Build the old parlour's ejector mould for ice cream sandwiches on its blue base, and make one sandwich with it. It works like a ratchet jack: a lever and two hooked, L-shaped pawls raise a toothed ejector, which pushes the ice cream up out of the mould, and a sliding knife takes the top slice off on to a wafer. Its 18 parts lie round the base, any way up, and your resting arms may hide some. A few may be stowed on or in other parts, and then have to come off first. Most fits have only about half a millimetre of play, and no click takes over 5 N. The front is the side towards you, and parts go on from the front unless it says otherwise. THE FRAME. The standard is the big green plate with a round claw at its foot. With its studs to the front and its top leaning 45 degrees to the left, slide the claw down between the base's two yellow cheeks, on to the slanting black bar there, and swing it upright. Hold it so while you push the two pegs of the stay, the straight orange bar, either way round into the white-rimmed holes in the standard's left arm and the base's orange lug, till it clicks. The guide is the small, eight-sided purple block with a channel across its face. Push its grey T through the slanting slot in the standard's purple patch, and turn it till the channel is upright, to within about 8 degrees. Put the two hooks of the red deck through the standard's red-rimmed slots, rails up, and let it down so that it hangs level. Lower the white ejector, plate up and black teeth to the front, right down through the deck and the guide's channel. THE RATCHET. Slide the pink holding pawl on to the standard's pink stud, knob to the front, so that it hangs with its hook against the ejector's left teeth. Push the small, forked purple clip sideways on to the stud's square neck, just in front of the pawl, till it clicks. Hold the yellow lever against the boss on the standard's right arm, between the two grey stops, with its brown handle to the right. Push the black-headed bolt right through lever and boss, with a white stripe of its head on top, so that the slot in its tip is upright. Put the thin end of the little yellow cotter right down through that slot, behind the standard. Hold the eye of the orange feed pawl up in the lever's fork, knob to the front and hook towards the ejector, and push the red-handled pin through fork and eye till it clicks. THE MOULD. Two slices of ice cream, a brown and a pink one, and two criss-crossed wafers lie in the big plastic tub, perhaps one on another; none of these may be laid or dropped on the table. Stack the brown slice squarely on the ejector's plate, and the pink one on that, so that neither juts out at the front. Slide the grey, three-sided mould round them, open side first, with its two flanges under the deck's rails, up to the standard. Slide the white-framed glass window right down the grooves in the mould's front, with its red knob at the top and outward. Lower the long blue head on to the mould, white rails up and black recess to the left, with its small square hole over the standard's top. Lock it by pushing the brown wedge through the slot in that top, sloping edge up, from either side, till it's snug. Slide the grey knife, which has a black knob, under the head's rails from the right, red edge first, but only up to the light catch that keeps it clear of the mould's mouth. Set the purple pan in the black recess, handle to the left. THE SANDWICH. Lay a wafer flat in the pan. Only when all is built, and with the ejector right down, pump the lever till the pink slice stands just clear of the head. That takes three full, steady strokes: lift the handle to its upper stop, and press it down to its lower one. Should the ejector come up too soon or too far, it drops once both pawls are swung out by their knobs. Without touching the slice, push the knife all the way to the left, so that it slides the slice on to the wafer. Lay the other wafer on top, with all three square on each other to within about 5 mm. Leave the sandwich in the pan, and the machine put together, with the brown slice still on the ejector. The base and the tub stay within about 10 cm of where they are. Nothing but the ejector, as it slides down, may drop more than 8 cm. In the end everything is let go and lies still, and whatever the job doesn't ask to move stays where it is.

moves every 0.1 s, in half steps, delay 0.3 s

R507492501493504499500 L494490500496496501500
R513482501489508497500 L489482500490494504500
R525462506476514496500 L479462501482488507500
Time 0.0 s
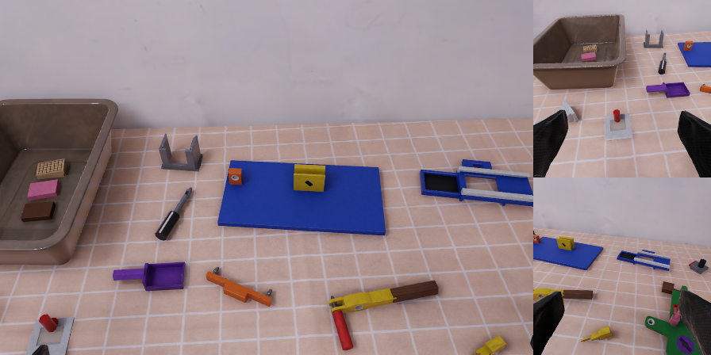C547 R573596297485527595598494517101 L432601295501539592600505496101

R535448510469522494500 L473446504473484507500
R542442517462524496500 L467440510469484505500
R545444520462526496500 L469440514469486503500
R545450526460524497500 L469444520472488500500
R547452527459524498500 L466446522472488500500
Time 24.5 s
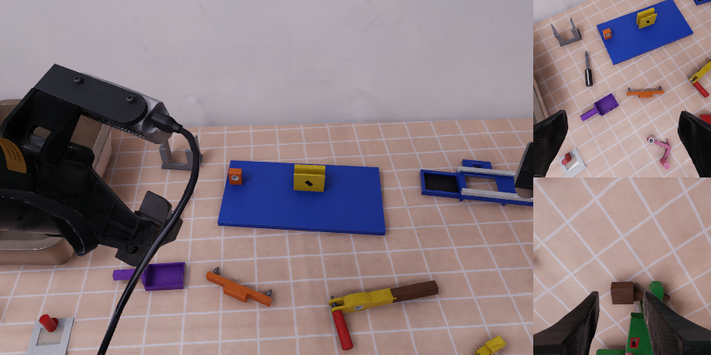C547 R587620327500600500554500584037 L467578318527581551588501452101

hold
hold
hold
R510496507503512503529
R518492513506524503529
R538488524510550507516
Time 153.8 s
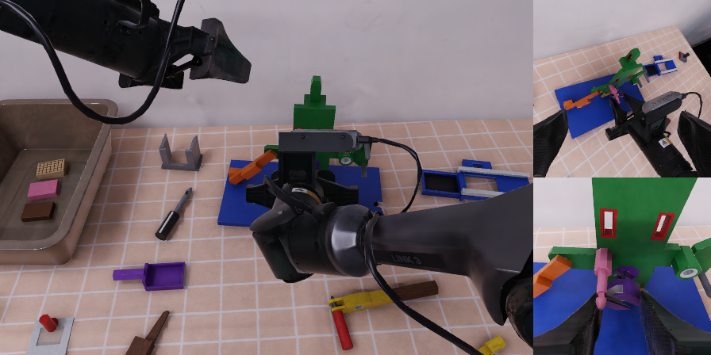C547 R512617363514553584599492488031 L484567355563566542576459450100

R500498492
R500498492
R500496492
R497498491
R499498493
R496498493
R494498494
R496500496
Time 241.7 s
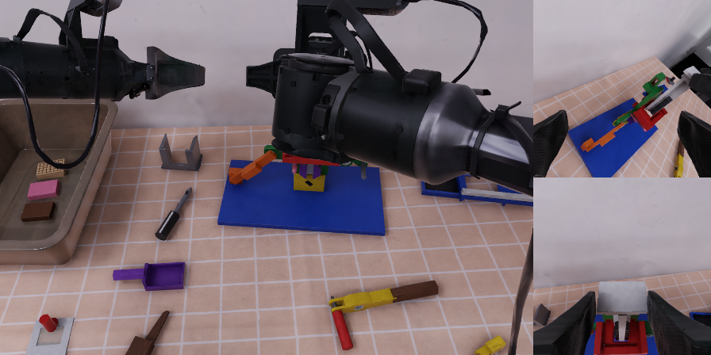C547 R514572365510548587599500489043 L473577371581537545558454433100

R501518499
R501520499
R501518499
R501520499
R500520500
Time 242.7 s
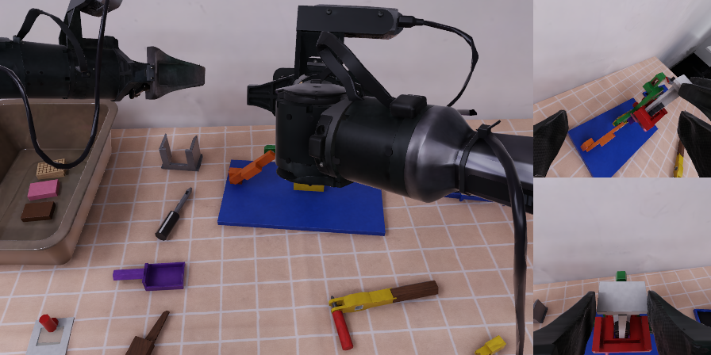C547 R514578365509548587599500489043 L473577371581537545558454433100

R500520500
R500518500
R500518500
R500520500
R500520500
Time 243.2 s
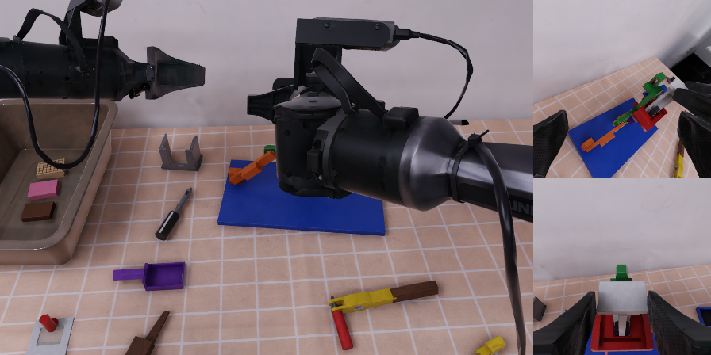C547 R514581365509548587599500489043 L473577371581537545558454433100

R501520499
R501520499
R501518499
R501520499
R501522499
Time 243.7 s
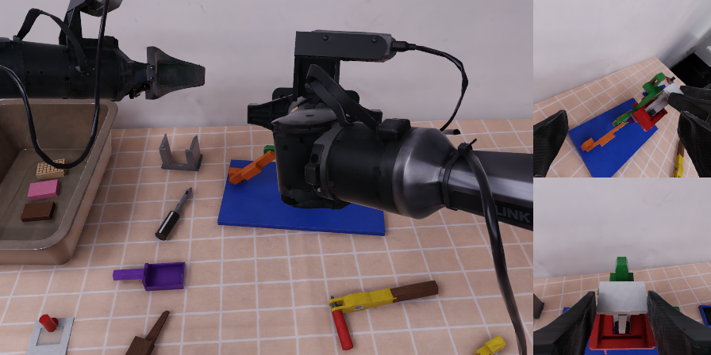C547 R513584365509548588599500490043 L473577371581537545558454433100

R501522499
R501522499
R500524500
R500522500
R501522499
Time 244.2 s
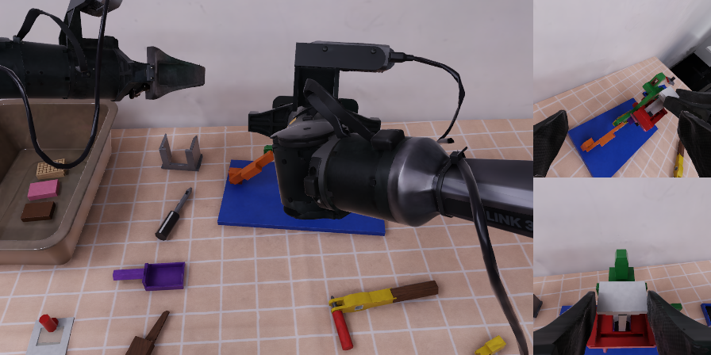C547 R513587365509547588599501490043 L473577371581537545558454433100

R501522499
R501520499
R501522499
R501522499
R501522499
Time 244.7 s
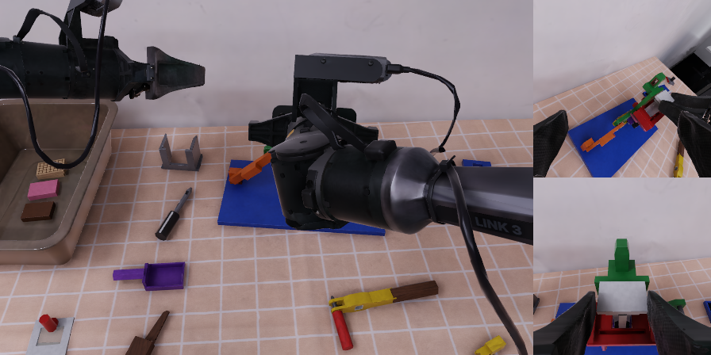C547 R513590365509547588599500490043 L473577371581537545558454433100

R501522499
R501524499
R501522499
R501524499
R501524499
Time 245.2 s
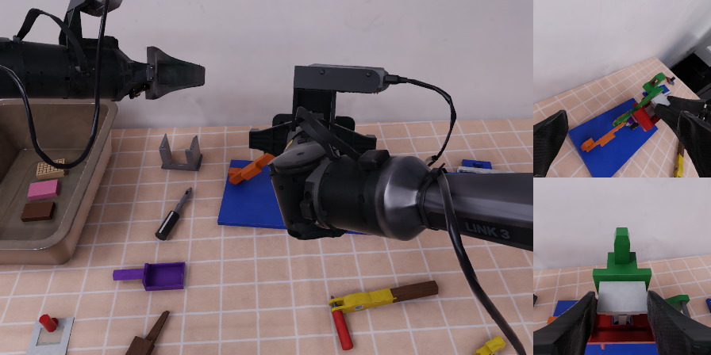C547 R513593365509547588599500490043 L473577371581537545558454433100

R501522499
R501518499
R501512499
R501508499
R501508499
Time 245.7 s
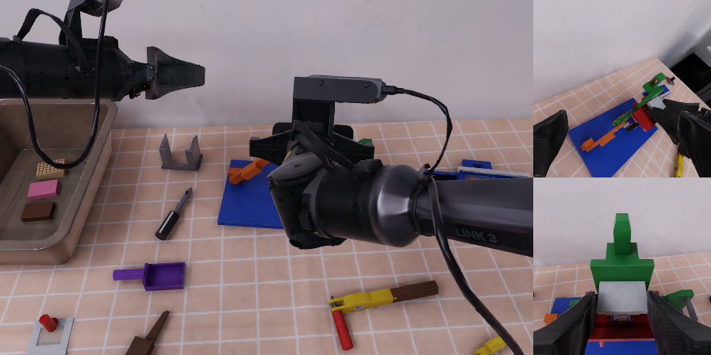C547 R513597365509547588599500490043 L473577371581537545558454433100

R501506499
R501506499
R501506499
R501506499
R501504499
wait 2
R499500499499500499514 L501510487487496496460
R499500499500500500506 L503522475473494493460
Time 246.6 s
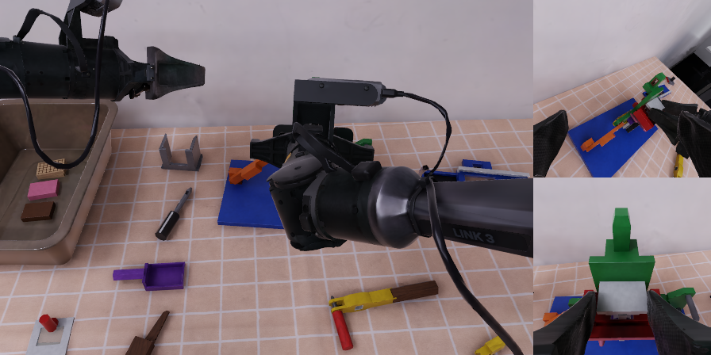C547 R513598365509548588599501489043 L473577371581537545558454433100

L505540451449486488460
L506552432431480484465
R500494494 L508560417419474484478
R500490489 L508564411417472484492
R502476467500502503500 L506564404417470487500
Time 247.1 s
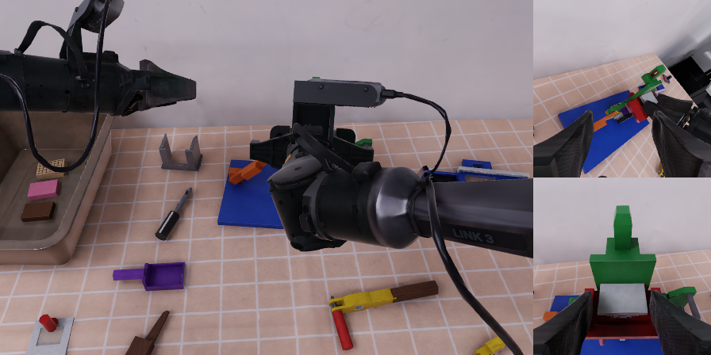C547 R513598365509548587599501490049 L473582366581541542559440446046

R505458448500506506500 L506564401418468488500
R527432437498516518500 L505562397418466491500
R547416434494526528500 L503562393418464491500
R571410433487538544500 L502560388418462494500
R587410431483544554500 L499560385418462497500
